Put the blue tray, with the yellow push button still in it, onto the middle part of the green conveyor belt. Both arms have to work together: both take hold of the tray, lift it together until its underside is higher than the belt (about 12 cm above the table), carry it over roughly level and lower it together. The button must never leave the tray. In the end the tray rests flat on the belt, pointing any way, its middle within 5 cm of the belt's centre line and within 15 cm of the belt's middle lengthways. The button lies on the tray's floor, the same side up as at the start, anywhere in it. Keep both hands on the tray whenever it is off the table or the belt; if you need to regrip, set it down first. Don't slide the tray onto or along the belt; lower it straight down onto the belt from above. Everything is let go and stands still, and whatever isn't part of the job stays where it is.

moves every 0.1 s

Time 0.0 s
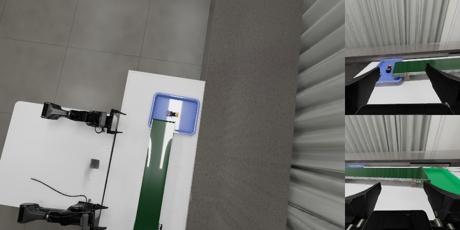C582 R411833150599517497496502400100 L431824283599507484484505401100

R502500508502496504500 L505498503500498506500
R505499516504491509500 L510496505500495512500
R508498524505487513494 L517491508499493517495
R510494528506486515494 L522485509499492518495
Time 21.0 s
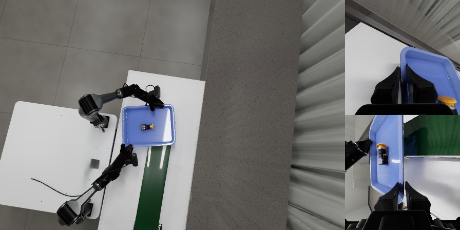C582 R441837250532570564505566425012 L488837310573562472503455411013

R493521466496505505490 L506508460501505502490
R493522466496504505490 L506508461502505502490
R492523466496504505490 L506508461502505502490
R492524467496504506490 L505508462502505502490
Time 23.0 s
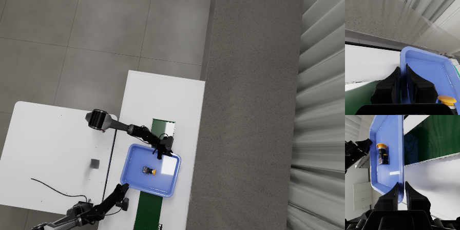C582 R438836194551569551482566427012 L501836236562561450474456414013

R487528478501503514490 L517497469505502495490
R487531480502502514490 L517499470505501494490
R487533481503502514490 L517501471505501494490
R485544493504499514490 L513514483505500495490
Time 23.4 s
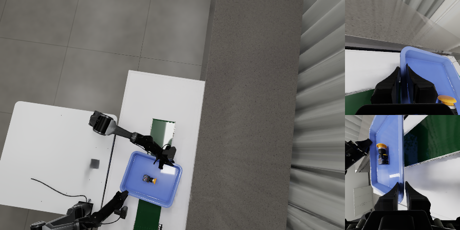C582 R437838184554569548478567429012 L503837222558561447469456416013

R484552504506497514490 L510526493505500496490
R484553513506495513490 L507531502505500496490
R484550518507493513490 L505531506505500497490
R485543520507493512490 L503526508505500498490
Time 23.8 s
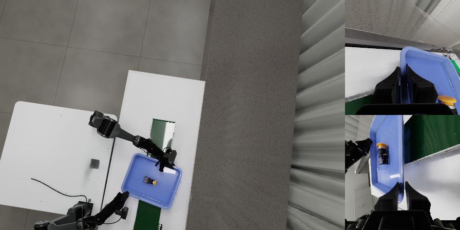C582 R437847182554569548477567430012 L503846219557561445467456416013

R485537521508493512490 L502521507504500498490
R484532521508493512490 L501516507504500499490
R483529521507493512490 L500514507505501499490
R482526521507493512490 L500513508505500499490
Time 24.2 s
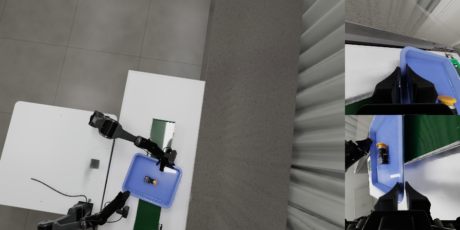C582 R437851182554569548477567430012 L503850219557561445467456416013

R482526521507493512490 L499514509505500499490
R482525521507493512490 L499513509505500499490
R483524521508493511490 L500512509506500499490
R483523521508493511526 L500511508505500500530
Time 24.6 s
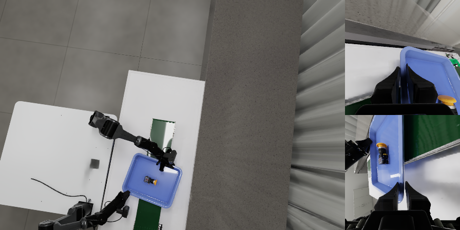C582 R437853182554569548478567429014 L503851219558561445465457416017

R483523522508493511526 L499513508505500500530
R482520521508494513519 L498510509504499501522
R481517520509496514500 L497506509500496504500
R477509513509497515500 L492498514498494506500
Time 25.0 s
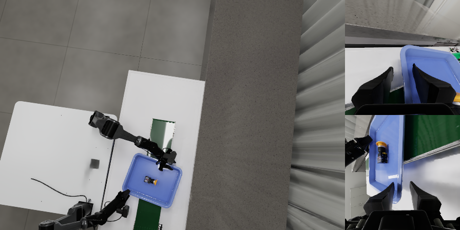C582 R437853181554569547480565427034 L503853220557562447460465416042

R474501507508498515500 L487491519497493506500
R477495504507499513500 L486485519496493506500
R481494506507499511500 L489484515495493505500
R486496508507499510500 L490488511494493506500
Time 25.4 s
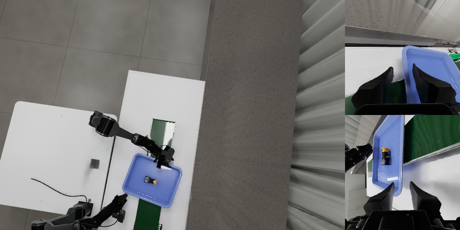C582 R434847176558569544479564426034 L500849224558562448462464415042

R488504512507498511500 L492495508495494506500
R489499511507499511500 L491491509495494506500
R489490508507499510500 L488485511495494506500
R489496510508499511500 L490488510495494506500
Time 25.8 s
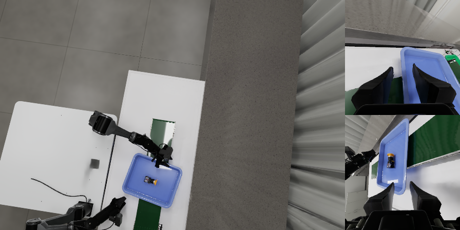C582 R434839174563566541482564425034 L498844225558561447463462415042

R490509513508498514500 L494495508496494506500
R491519516508497515500 L497503507497495505500
R492521516508498515500 L498505507497494505500
R492521516508498515500 L498505507497494505500
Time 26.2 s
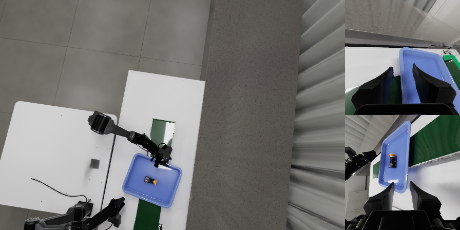C582 R433836174563566542482565426034 L497842225558561446463461416042

R492521516508498515500 L499504507497494505500
R494519513507498513500 L500503506497494504500
R496515510504498510500 L501501504497495503500
R498510506503499506500 L501501503498497502500
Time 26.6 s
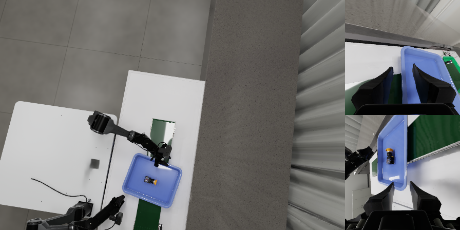C582 R432840176556569546477566429034 L496843226557562447467458415042

R499505503502500504500
R499503501
hold
hold
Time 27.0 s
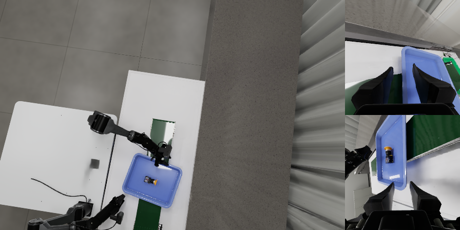C582 R432841177554570547475566430034 L496843227558562447469457415042

hold
hold
hold
hold
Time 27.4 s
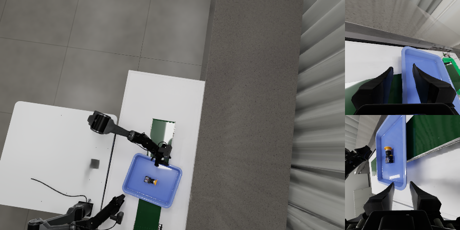C582 R432841177554570547475566430034 L496843227558562447469456416042

hold
hold
hold
hold
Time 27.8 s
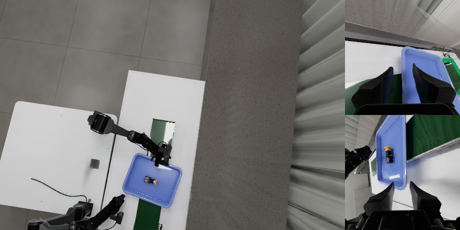C582 R432841177554570547475566430034 L496843227558562447469456416042

hold
hold
hold
hold
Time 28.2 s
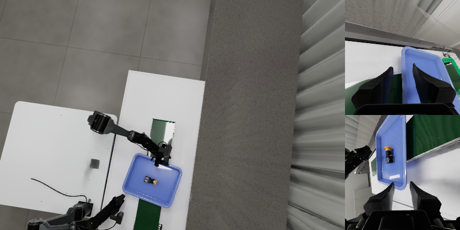C582 R432841177554570547475566430034 L496843227558562447469456416042

done
